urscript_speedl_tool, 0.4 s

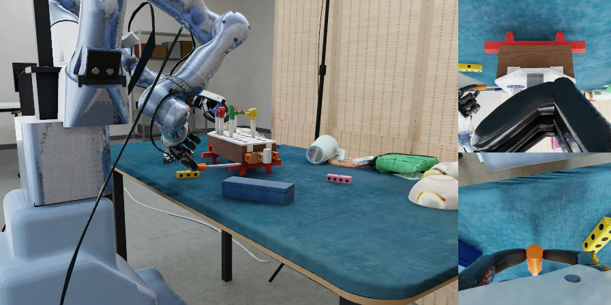R -87 222 985, 40 90 19, -43 0 90, 16, tips -5 98 111, -22 110 141, -25 79 89, -39 79 74, -58 82 68. L -34 139 1328, 35 57 -74, 90 -1 43, 18, tips 2 98 117, 24 114 143, 24 77 86, 39 75 74, 56 75 66. Camera 266, 0 18 98, 100 0 0

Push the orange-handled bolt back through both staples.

speedl(in_tool([-0.022, -0.002, -0.007, 0.01, -0.06, 0.00]), a=5) # right
rq_move(255) # right
set_thumb([0.000, 0.000, 0.000]) # right
set_index([0.000, 0.000, 0.000]) # right
set_middle([0.000, 0.000, 0.000]) # right
set_ring([0.000, 0.000, 0.000]) # right
set_little([0.000, 0.000, 0.000]) # right
speedl(in_tool([0.000, 0.000, 0.000, 0.00, 0.00, 0.00]), a=5) # left
rq_move(255) # left
set_thumb([0.000, 0.000, 0.000]) # left
set_index([0.000, 0.000, 0.000]) # left
set_middle([0.000, 0.000, 0.000]) # left
set_ring([0.000, 0.000, 0.000]) # left
set_little([0.000, 0.000, 0.000]) # left
